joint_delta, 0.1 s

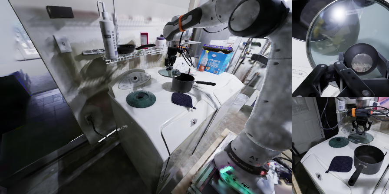R joints -10 19 -7 -91 2 112 -29, 636 -182 193, 2 0 -100, -21 98 -1, 54. Camera 79 477 499, 65 -49 -58, -59 -81 1

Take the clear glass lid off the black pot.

R518532511548497473531460
